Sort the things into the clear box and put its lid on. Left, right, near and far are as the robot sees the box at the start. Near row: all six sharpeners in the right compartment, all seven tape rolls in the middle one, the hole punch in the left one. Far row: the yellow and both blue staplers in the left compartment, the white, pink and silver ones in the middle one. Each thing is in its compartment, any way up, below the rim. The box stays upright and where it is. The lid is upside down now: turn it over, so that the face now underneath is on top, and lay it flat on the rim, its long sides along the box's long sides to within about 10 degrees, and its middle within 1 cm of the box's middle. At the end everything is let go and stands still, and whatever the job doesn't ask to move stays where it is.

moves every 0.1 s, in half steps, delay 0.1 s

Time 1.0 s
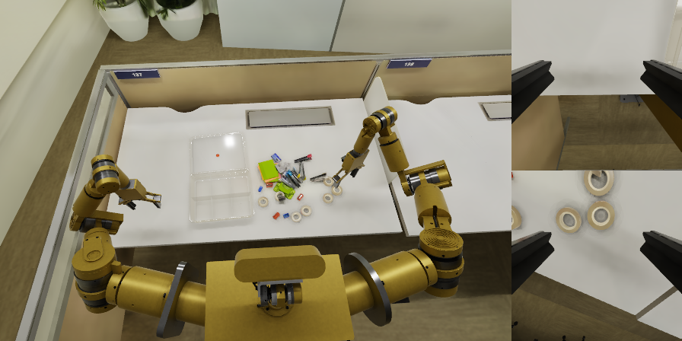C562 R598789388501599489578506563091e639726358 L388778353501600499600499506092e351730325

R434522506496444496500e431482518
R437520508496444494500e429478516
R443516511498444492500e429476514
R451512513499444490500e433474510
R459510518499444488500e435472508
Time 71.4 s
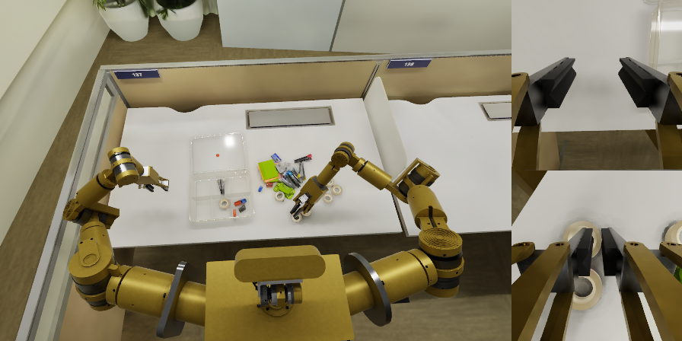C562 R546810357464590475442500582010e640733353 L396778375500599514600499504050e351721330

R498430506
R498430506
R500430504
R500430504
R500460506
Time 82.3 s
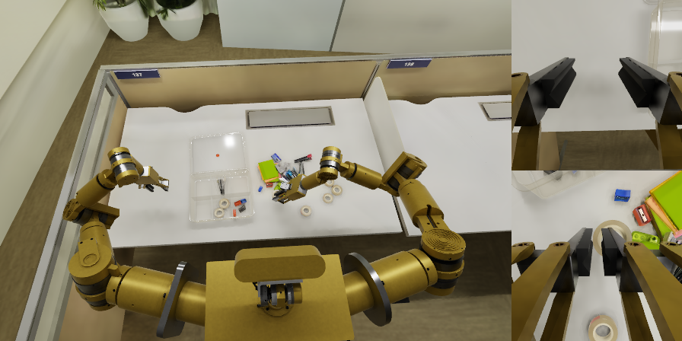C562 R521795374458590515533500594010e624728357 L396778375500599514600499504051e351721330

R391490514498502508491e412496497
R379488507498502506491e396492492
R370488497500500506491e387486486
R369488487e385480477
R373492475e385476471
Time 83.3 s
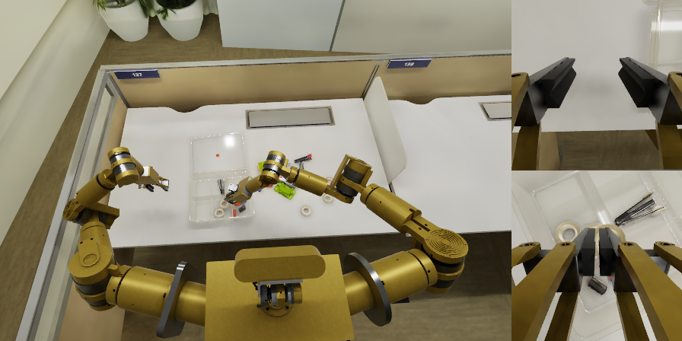C562 R466793369454587516533500594000e578720347 L396778375500599514600499504051e351721330

R469496476e469486482
R489498489e486494491
hold
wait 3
R500478500500500498536
R500456500500500498536
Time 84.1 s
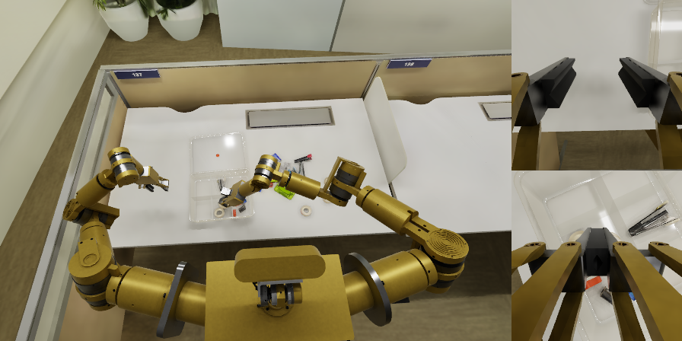C562 R463792367455588516532499595007e573717344 L396778375500599514600499504051e351721330

R496466502502498502529
R498490502502500502510
hold
hold
hold
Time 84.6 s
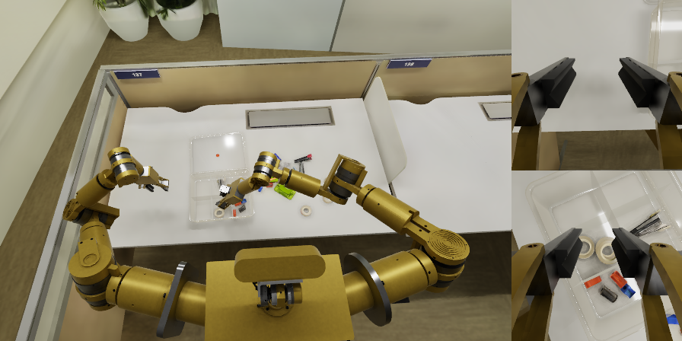C562 R462787367454587517532499595035e573715345 L396778375500599514600499504051e351721330

R502500502e500498500
R508502506496508500500e502498502
R515506511490516499500e506500504
R523508515486522499500e510502509
R531508520484530501500e515502511
R537510524482536501500e519504515
R542512528480540501500e521502515
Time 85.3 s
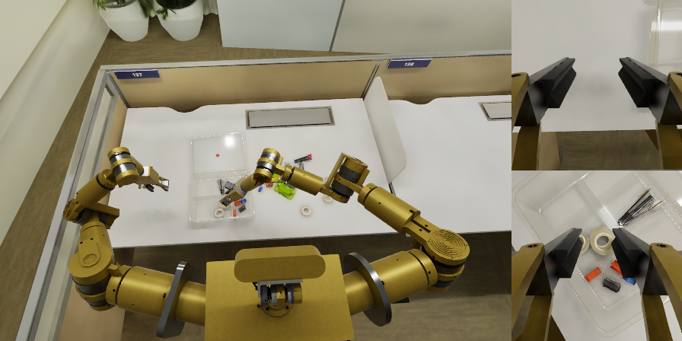C562 R469789371458589516555511583035e575715347 L396778375500599514600499504051e351721330

R546510529480546501500e523502517
R552512531478548499500e525502517
R552512529476550501500e525502517
R554508531478554501500e529504518
R558510531478552501500e529504518
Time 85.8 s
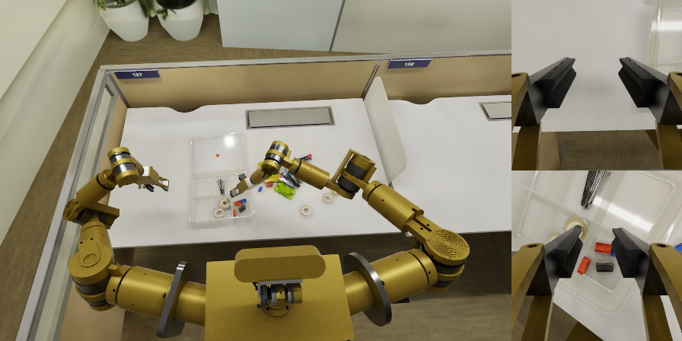C562 R481793377464592514584526548035e581716350 L396778375500599514600499504051e351721330

R555508527478552501500e529502518
R556510529480552499500e527500516
R553506525482550499500e527502514
R551504523482548499500e527502514
R545504519484544501500e525502513
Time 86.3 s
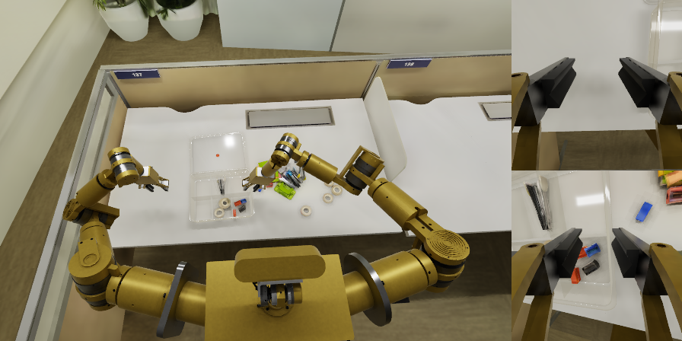C562 R497795384471595511595530491035e588716354 L396778375500599514600499504051e351721330

R541504518486538501500e525502511
R537504516488532499500e520500509
R531502512492528500500e514500507
R522502507494518500500e512500505
R512502505496510500500e504498502
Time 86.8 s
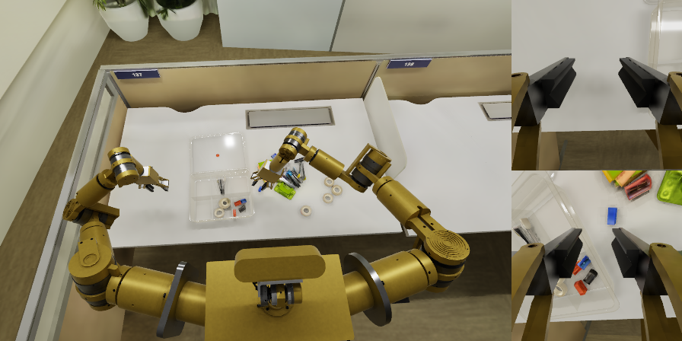C562 R505795387473596510588528462035e593716357 L396778375500599514600499504051e351721330

R504500502e500498500
hold
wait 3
R502510504
R504522506500498498500
R504524506
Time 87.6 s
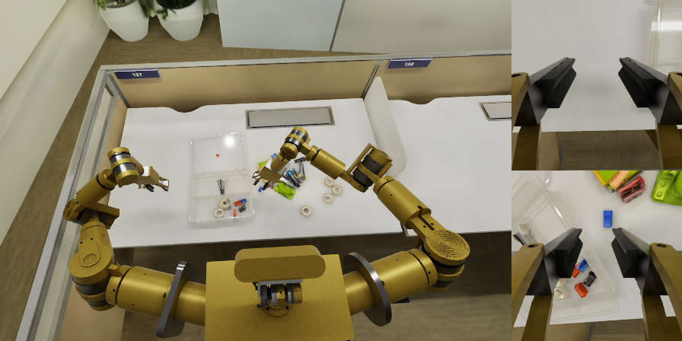C562 R506797388474596509587527460035e594717357 L396778375500599514600499504051e351721330

R506524506
R504526504500498500500
R506526504
R506526502
R504528502502498500500
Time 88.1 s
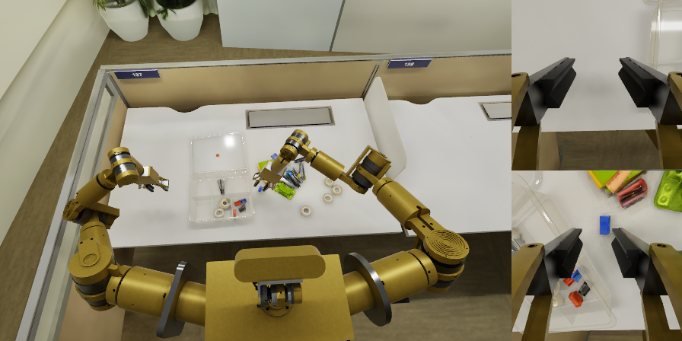C562 R506803389474596509588528461035e594719356 L396778375500599514600499504051e351721330

R502526502
R502526500
R500528498
R502526498
R502514498
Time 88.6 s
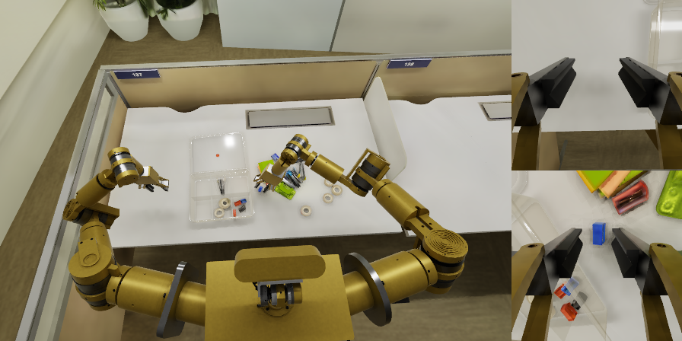C562 R507810390474596510588528462035e595722355 L396778375500599514600499504051e351721330

hold
R500500500500500500465
R500500500500500500465
R500500500500500500477
R500500500500500500488
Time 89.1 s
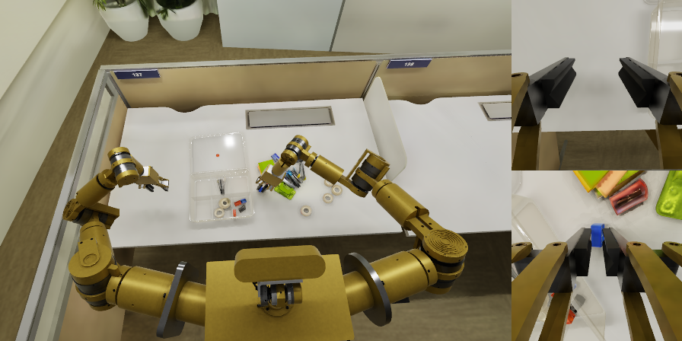C562 R507811390474596510588528461013e595722355 L396778375500599514600499504051e351721330

R500500500500500500488
R500500500500500500488
R498474500
R498448500
R498438504
R500436504
R500436504
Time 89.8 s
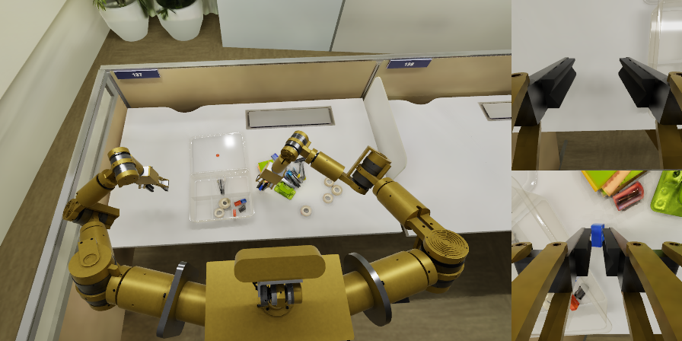C562 R507802389474596509588527462013e594719356 L396778375500599514600499504051e351721330

R498436506
R498462504
R496488504
hold
hold
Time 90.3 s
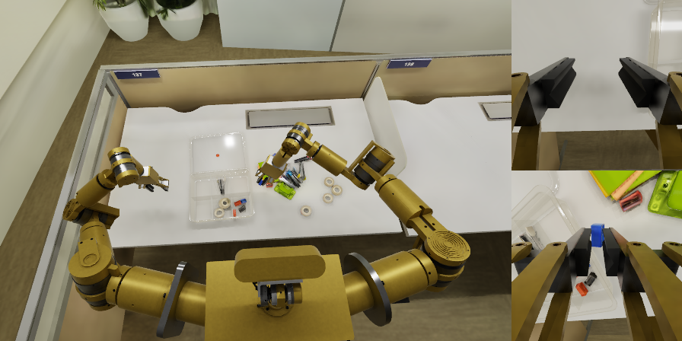C562 R507792390474596510588528462013e593714357 L396778375500599514600499504051e351721330

R446506469498490508490e477508489
R345512409495474526490e438522462
R328510388492474530490e432526456
R416506433495488514490e463514474
R483502481
hold
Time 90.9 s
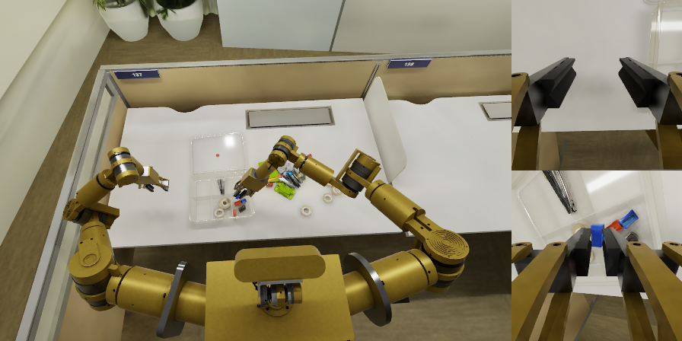C562 R481793374458591502587541474013e584718352 L396778375500599514600499504051e351721330

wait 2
R500512498
R500524496
R502526496
R502526498498498500490
R500526500
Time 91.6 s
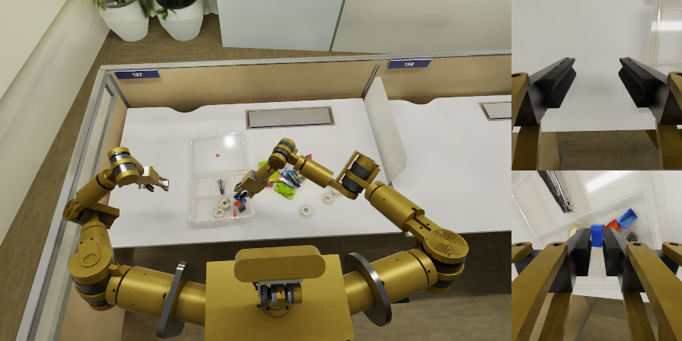C562 R481798374458591502588541474013e584720351 L396778375500599514600499504051e351721330

R500524502
R498526502
R496528502
R496524502
R498512500500500500514
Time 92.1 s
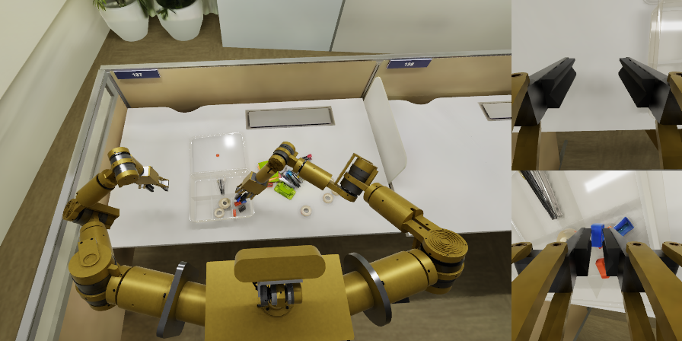C562 R481804375459591501588540474013e584722350 L396778375500599514600499504051e351721330

R498502498500500500507
hold
hold
hold
hold
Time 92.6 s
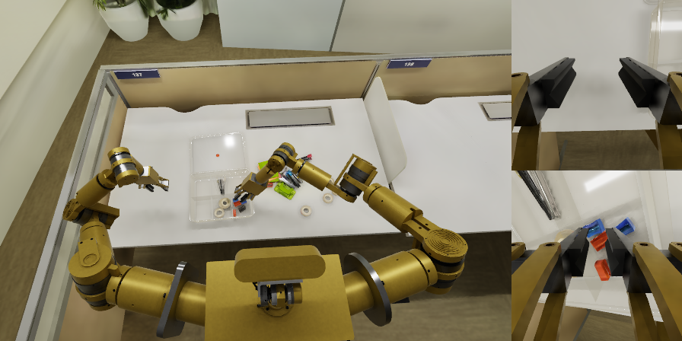C562 R481805375459591501588540474019e583721350 L396778375500599514600499504051e351721330

R500468500
R500436500
R498422506
R498422506
R500454506
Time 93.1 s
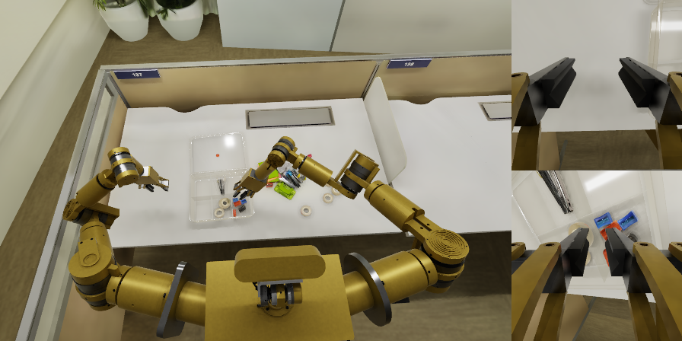C562 R481792374459591501588540474019e583717351 L396778375500599514600499504051e351721330

R500486504
hold
hold
R510504503498502498500e502498500
R538510506498506492500e514502507
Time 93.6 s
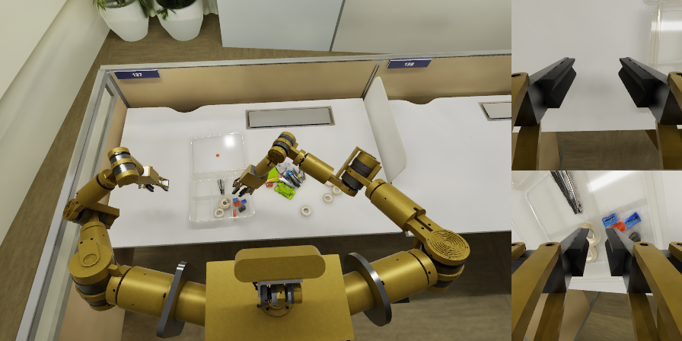C562 R481789375459591501588540474019e585715353 L396778375500599514600499504051e351721330

R575520512501512484500e531510514
R611528516503516478500e549516519
R645536518503520474500e565518524
R675538520506526468500e579520524
R697536519510530465500e583518521
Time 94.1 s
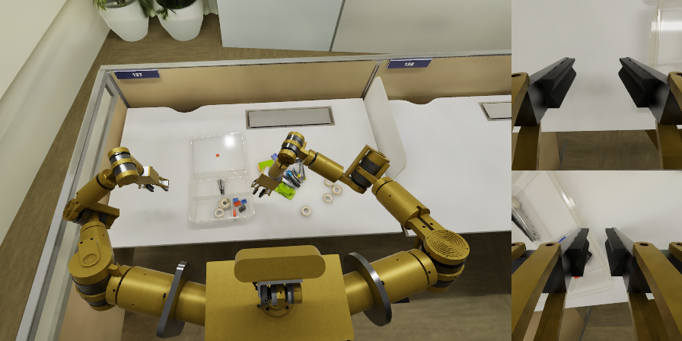C562 R513796378481598508588521458019e597718357 L396778375500599514600499504051e351721330

R710532514512530465500e589518519
R720524510516530465500e593516513
R718512504518532465500e592512509
R704502500518530469500e584508505
R681494496518526473500e576506500
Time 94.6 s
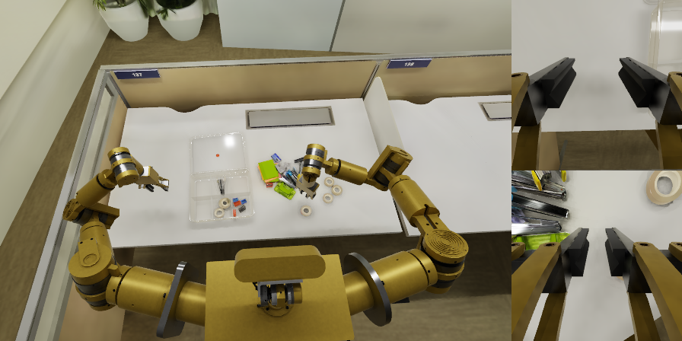C562 R570801379517596523575503434019e618722360 L396778375500599514600499504051e351721330

R651490494517520477500e562502500
R611490494513514485500e548500499
R564492498508508492500e530500498
R524498499e510500499
R504500498
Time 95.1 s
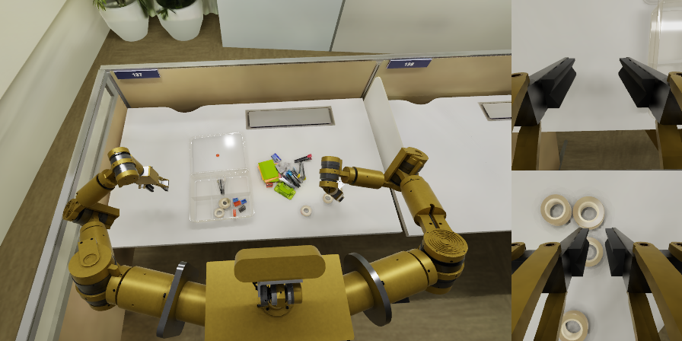C562 R595799378532590529566501425019e630722360 L396778375500599514600499504051e351721330

hold
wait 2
R510506507
R517512513
R521512515
R516508509
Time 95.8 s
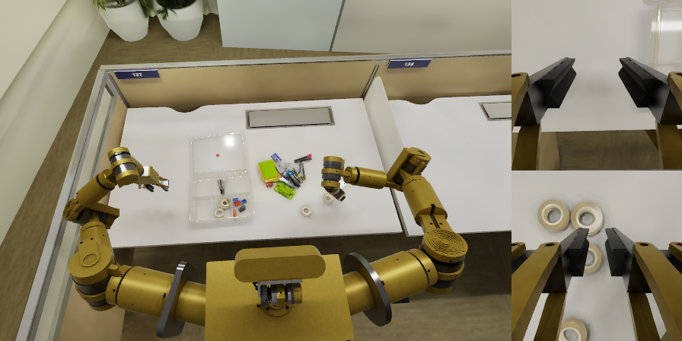C562 R597801380532590530566501425019e633722360 L396778375500599514600499504051e351721330

R516508509
R517512513
R521514515498502498500
R516508509
R514508507
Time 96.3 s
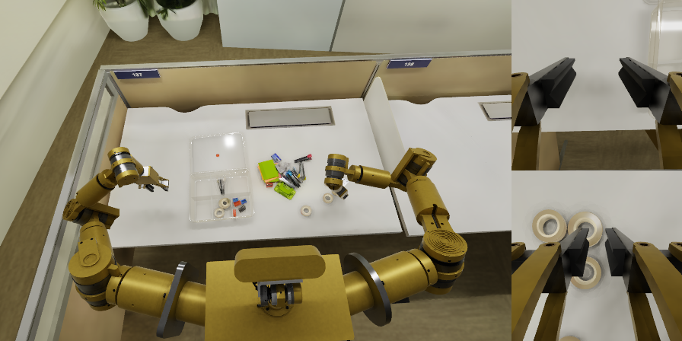C562 R601803383533590529566500425019e637722359 L396778375500599514600499504051e351721330

R517514511
R521518513
R514510509
R508514502
R504524502
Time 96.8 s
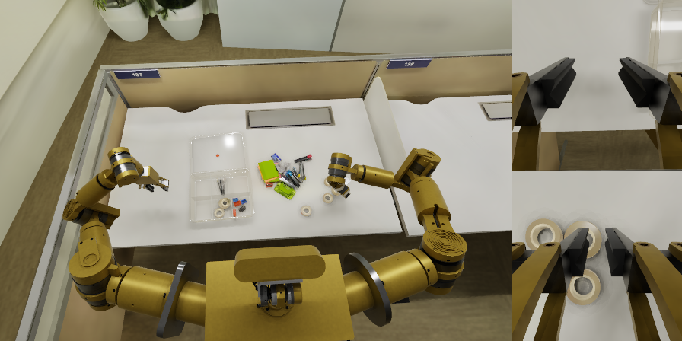C562 R604807386532590529566501425019e640723358 L396778375500599514600499504051e351721330

R504530500
R504518500
R502506498
hold
R500500500500500500481
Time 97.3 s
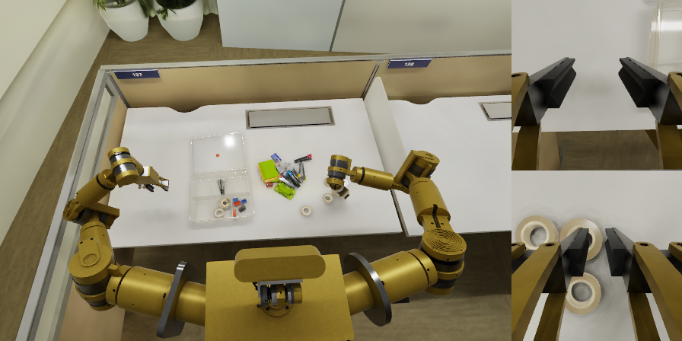C562 R605810386533590529566500425019e641724358 L396778375500599514600499504051e351721330

R500500500500500500481
R500500500500500500490
R500500500500500500490
R500500500500500500490
R500466500
R500430500
